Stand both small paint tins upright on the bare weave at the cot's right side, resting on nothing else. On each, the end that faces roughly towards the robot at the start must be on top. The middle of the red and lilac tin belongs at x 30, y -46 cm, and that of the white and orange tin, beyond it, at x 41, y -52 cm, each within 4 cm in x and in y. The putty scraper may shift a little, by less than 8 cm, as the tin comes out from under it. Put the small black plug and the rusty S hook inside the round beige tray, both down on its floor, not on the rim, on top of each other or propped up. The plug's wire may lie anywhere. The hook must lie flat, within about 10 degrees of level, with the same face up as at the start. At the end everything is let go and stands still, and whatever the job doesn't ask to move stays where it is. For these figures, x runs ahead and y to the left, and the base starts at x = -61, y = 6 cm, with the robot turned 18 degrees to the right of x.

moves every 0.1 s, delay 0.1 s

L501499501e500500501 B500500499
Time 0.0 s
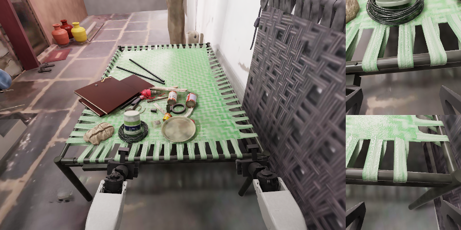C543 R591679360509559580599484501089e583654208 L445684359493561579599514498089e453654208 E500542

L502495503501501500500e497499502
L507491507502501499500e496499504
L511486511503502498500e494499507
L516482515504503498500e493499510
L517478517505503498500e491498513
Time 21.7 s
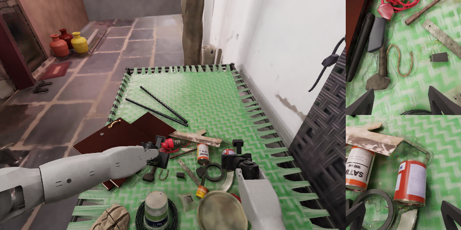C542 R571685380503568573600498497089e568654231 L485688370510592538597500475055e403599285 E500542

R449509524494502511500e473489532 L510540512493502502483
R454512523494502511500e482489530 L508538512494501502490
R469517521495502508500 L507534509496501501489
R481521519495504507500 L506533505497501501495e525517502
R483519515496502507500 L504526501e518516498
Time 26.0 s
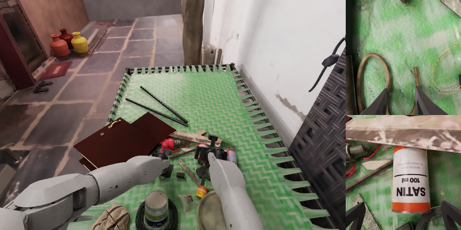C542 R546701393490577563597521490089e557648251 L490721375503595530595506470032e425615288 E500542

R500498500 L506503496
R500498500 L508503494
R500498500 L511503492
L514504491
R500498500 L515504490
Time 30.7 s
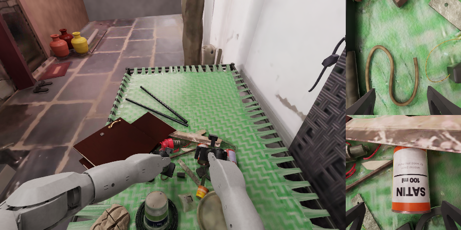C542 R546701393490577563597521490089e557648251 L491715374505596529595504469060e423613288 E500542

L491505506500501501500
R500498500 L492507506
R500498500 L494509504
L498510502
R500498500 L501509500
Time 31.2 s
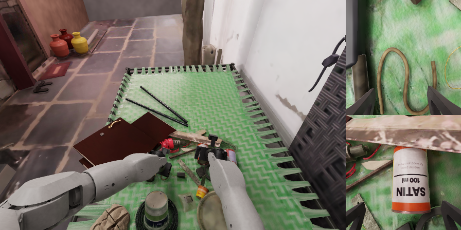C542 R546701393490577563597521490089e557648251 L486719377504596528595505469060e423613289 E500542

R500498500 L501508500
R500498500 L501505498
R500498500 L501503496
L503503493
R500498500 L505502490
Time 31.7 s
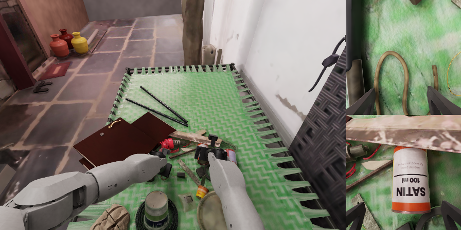C542 R546701393490577563597521490089e557648251 L487721377504596529595505469060e425614289 E500542

R500498500 L505503488
R500498500 L506504487
L504503489
L503503491e498504493
L502503492e499504494
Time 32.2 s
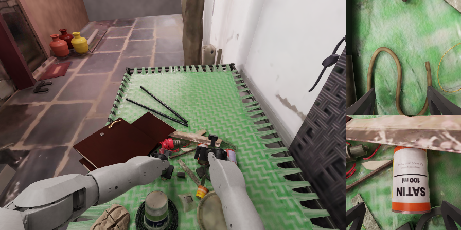C542 R546701393490577563597521490089e557648251 L490721375504595530595506469060e425615288 E500542

L500504492
R500498501 L500503495
R500498500 L500503495
R500498500 L500502495
L499502495
R500498500 L499502496
L500502496
L500501496
L500501496
L500501497
L500501496
L500501496
L500501497
L500501497
L500501497
L500501497
L500501496
L500500496
L500501497
R500498500 L500501497
L500501497
R500498500 L500501496
L501500496
L500501497
R500499501 L500499497
R500501501499500500500 L500497497
R501504503498500501500 L500494497
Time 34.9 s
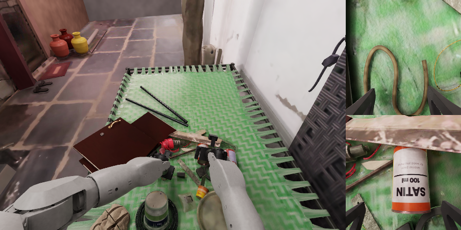C542 R546701393490577563597521490089e558648252 L490721374504595530595506469061e425616287 E500542

R501507504497500501500e516497510 L500491498
R502508506497500500500e520496513 L498490501500500499508
R508510507497499499500 L497488506501500499508
R509512508497501499500 L496489509502499500516
R504513508497500500500 L497489511502499500513
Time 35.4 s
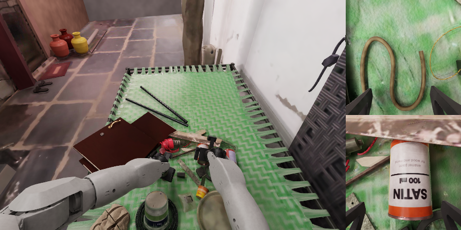C542 R547707395490581558597520489089e563646257 L489721371504596528595505468073e423616286 E500542

R499513508e511492516 L499489511502499500513
R499512509499500501500e513492516 L498489511502499500508
R504511508 L499491510
R506510508 L499492510
R501508507 L500495510
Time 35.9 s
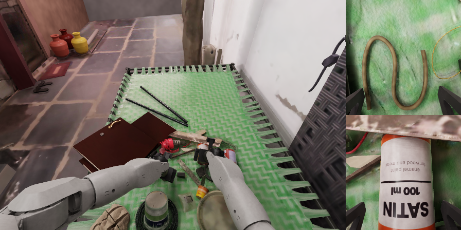C542 R547715398489582556597521488089e566644263 L489721371504596528595505468086e423616286 E500542

R499507505 L499498511
R498505505e506494509 L498500510
R497503504e507494508 L499500509
R502501504 L499500508
R500500500 L500500500500500500500 B500500500
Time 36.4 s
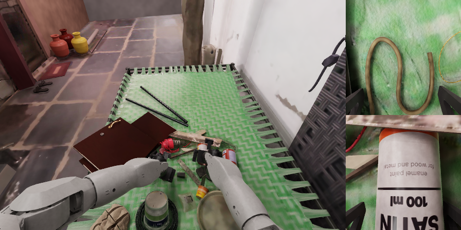C542 R545719400488582556597521489089e567642266 L488722372505596527595504468086e424616286 E500542

R500500500 L500500500
hold
R499498501
R498499500
R498499500
R499499500 L499500503498500501500
L500499504496500502500
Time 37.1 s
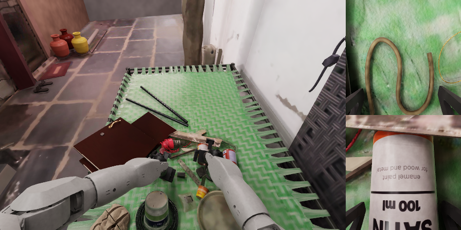C542 R546719400489582556597521489089e567642267 L488722372505596526595504468086e425616287 E500542

R500498500500500500493 L500499506495499502500
R501498500500500500493 L500499506495499502500
R500498500500500500488 L500499506497499502495
R500499500500500500492 L500499506499499501495
R500498501500500500479e508497502 L500499505500499501489
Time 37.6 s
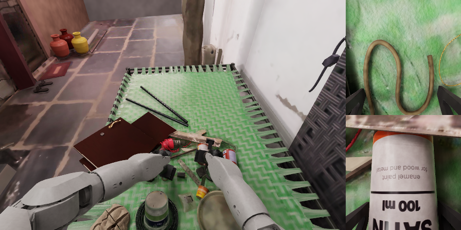C542 R546719400489582556597521489073e567642267 L489722373502599517595504468081e429615290 E500542

R501499500500500500484e509497502 L499498505501499501492
R504498501500499500460 L499498504501499500485e501493505
R504498501500500500460 L499498504501500500486e501493505
R502498501500500500460 L498498505501500501487
L498499503501499500487
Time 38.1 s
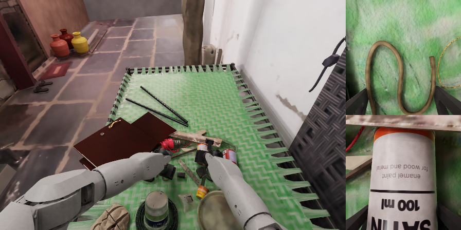C542 R545719400488582556597522490067e569642267 L489723373502599516595504468076e430614291 E500542

R502498501 L498499503501499500487
R501498501 L498498504
R500498500 L498498504
R499498500 L498499503
L498499503
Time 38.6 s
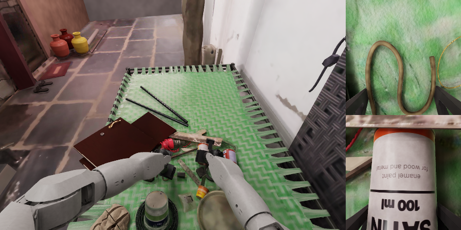C542 R546719400488582556597522489067e570642267 L489723373502599516595504468076e429614291 E500542

L498498503
L498498503
R499498500 L498499504
L498499504
L498498503
L498498503
L498499504
L498498504
L498498503
L498498503
L498499504
L499499504
L498498503
L498498503
R500496499499500500490 L498497504
R500493499 L499496504
R500488497496500500490 L499493503
R498482497495499501490 L499490502
R498477495496497500490 L501485502502502500490
R498474493498496499490 L502479503502504499490
R498475488501492496490e522505487 L502472505504507498490
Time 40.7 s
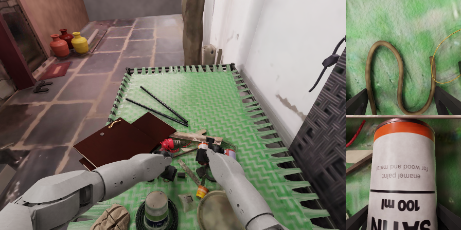C542 R544712396487586549598520491067e573643265 L491722369503599515594503465076e427613291 E500542

R502478484503489492490e532506485 L502466508506509498490
R513477487506485486490 L504463508506513497490
R519474492509483483490 L506461506507516496490
R521470496511480480490 L507460505508518496490
R522465500513478478490 L509461503507519496490
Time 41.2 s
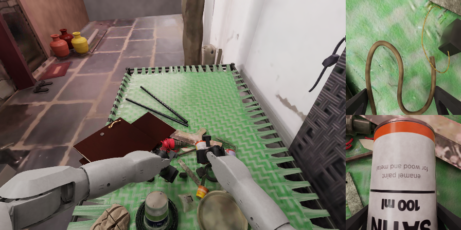C542 R545702390491583556598496520067e589644260 L495710365513597519581501442076e418606291 E500542

R526461505515478476490e568476510 L512463501507519497490
R529458508516477475490e571468514 L517464500506519497490e488483502
R538457510515476471490e571461518 L521469496505519498490e493488502
R547458510514475467490e571455519 L522476490503519499490
R556461510512476463490e569449520 L525482483501520500490
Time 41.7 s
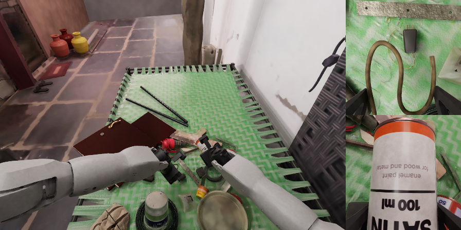C542 R553691390497573568577458548067e614634263 L502700358523596517556501417076e412599292 E500542

R563464511511477460490e565445519 L528481486502519501490e506493507
R568465511511479459490e561443518 L534477490503519500490e510497507
R571464513511480459490e555442515 L536481484502520500490
R570467512508482461490e548444513 L533488479500520501490
R566469511505483463490e541446512 L533486484501520501490e516494512
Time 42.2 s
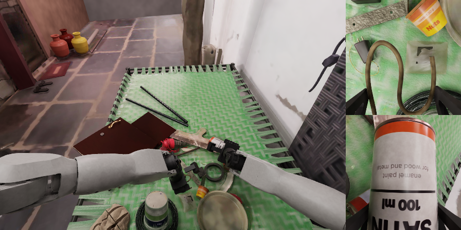C542 R575683390510562578523423559067e636615270 L513699343523597505524499403076e416596296 E500542

R561476508499485464490e532448514 L535481493503520500490e518496511
R557481506495486465490e525451516 L534485492503520500490
R556486504490487464490e518454517 L533491487501521500490
R557490503487488462490e513459517 L534490492502522500490e526494515
R557491504486489462490e508464517 L536488500503522500490e528497512
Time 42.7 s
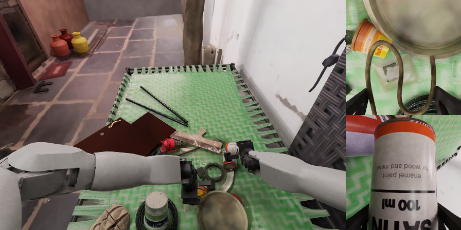C542 R597683388524563574467434568067e646598275 L528697333521598495486498401076e426594302 E500542

R558492503486490462490e505470514 L535492501503521500490
R553491504487490466490 L532496496502522500490
R544493504488491470490 L533495497503522500490e529504506
R533498505489491474490e496497505 L533495499503521500490e529506505
R527502506490491476490e494507501 L533497495502520500490
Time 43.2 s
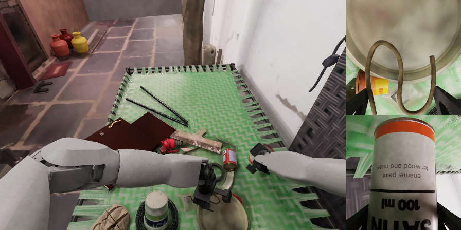C542 R625684385551560562430487570067e647588281 L542698330516598491450500413076e440596306 E500542

R510515503492490483490 L532497493501518500490
R505529494490492486490 L532495495502515500490e528507501
R500527496493494491490 L529494500503511499490e522511497
R496517503497496495490e491523493 L526497497501508499490
R496508505e494524488 L518499495500505500490
